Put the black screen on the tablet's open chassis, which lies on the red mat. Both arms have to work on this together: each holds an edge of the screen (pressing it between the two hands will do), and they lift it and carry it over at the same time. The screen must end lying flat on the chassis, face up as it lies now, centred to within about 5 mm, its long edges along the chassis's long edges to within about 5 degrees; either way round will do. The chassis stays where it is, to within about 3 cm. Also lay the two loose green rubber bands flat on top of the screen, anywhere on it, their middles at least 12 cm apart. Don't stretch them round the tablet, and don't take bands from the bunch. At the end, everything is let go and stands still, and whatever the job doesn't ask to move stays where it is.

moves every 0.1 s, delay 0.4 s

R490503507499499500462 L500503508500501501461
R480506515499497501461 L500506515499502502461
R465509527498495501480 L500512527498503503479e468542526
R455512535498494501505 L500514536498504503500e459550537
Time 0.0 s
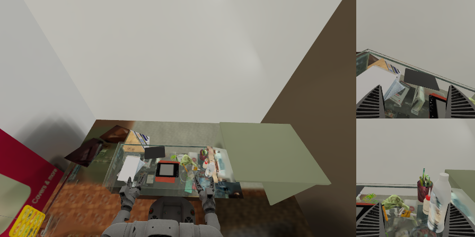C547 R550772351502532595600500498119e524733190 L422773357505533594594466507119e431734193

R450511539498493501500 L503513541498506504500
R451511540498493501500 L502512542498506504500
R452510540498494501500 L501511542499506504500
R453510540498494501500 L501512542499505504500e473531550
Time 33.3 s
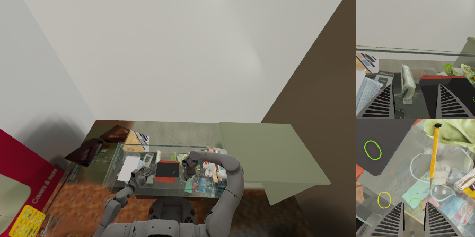C547 R525819365498600501585501552039e581692328 L436794381532550580595480474081e378751234

R500500500500500500461
R501500500500500500479
R501500500500500500489
R501499500500500500489
R500499500500500500489
hold
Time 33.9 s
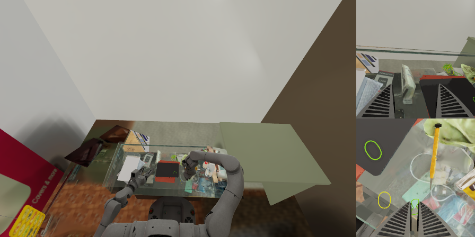C547 R525819365498600501585501553012e581692328 L436794381532550580595480474081e378751234

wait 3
R500491500
R500482500
R485477506502500501490
R468477514504500502490
R453485520505500504490
R449494522506500504490
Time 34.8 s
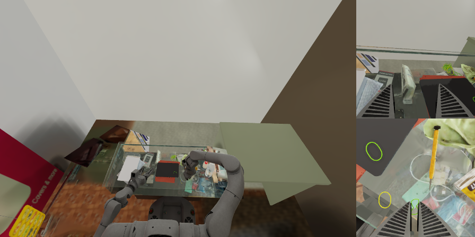C547 R525817365498600501585501553012e580691328 L436794381532550580595480474081e378751234

R448500521506500504490e476516513
R447502519506500504490e475519512
R449505516505501504490
R448503517505501504490
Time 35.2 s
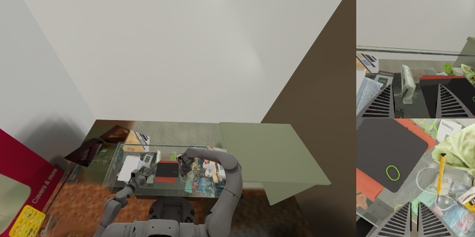C547 R512810371495600507585501553012e576689331 L436794381532550580595480474081e378751234

R447501519505500504490
R446501519505500504490
R446502518505500504490e467520506
R446503518506500504490e467522504
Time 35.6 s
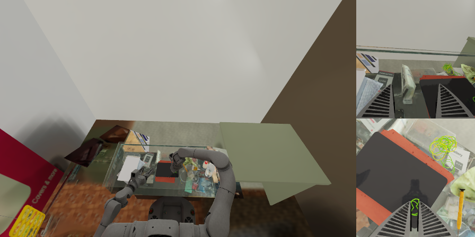C547 R493810381490598516585500552012e565694336 L436794381532550580595480474081e378751234

R464510512504500503490
R477512507
R488509503
R494507500
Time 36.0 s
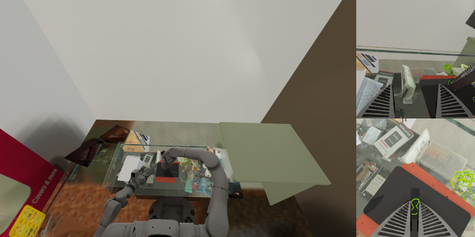C547 R472810390485596524585501552012e553699339 L436794381532550580595480474081e378751234

R498504499
R499502499
hold
hold
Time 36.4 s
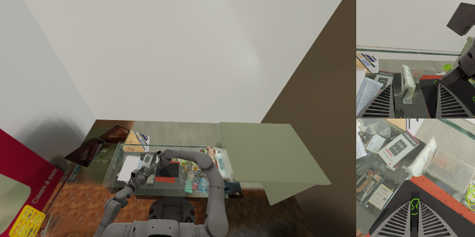C547 R464813393483595526585501552012e546703340 L436794381532550580595480474081e378751234

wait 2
R500500501501501500529
R500500501501500500530
R500500500500500500524
hold
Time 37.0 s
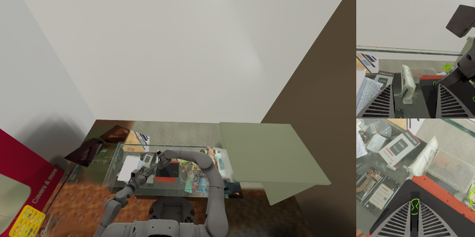C547 R464814393483595526585501552012e546704340 L436794381532550580595480474081e378751234

hold
R500501498
hold
R500494498
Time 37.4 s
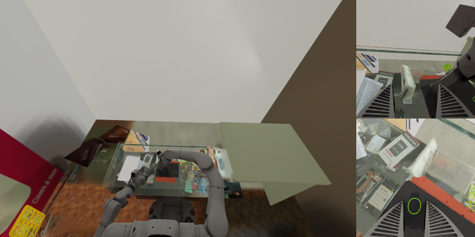C547 R464814394483595527585500552039e546704340 L436794381532550580595480474081e378751234

R500487499
R511478496501501500500
R521473492
R529475490
R532479490
R528485491
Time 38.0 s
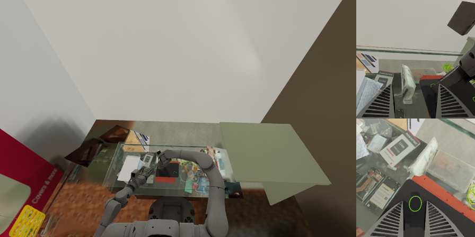C547 R465812392483595526585501552039e548702339 L436794381532550580595480474081e378751234

R523490494
R513494499
R505497502e505492498
R502498503e502493499
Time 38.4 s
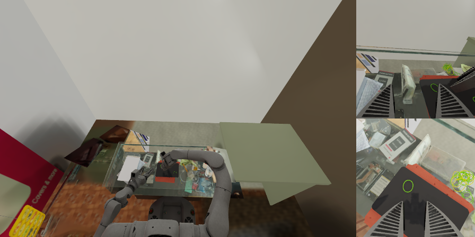C547 R475804386483595527585500553039e560696338 L436794381532550580595480474081e378751234

R498497502
R498498502
R499499501
hold
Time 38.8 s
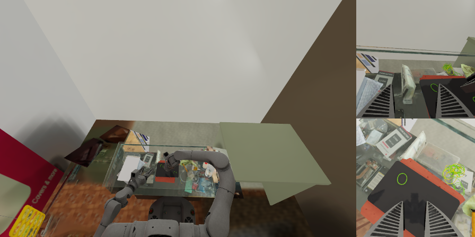C547 R480802384483595527585500552039e565694336 L436794381532550580595480474081e378751234

hold
hold
hold
hold
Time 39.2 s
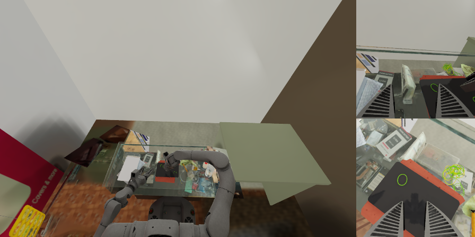C547 R479802385483595528586500552039e565693336 L436794381532550580595480474081e378751234

hold
hold
hold
hold
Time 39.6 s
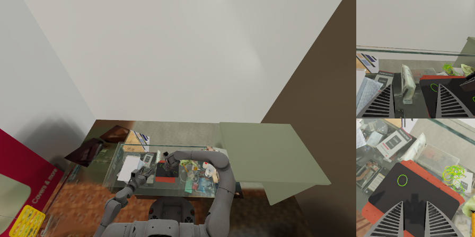C547 R479802385483595528586500552039e565693336 L436794381532550580595480474081e378751234

hold
hold
hold
hold
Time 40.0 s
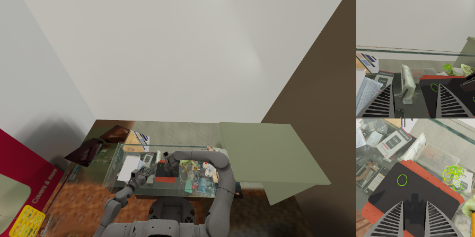C547 R479802385483595528586500552039e565693336 L436794381532550580595480474081e378751234

hold
hold
hold
hold
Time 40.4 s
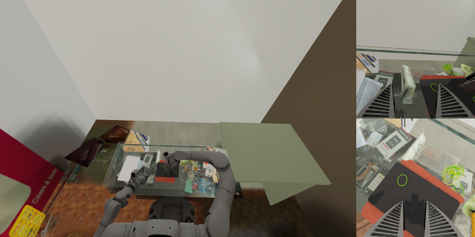C547 R479802385483595528586500552039e565693336 L436794381532550580595480474081e378751234

done
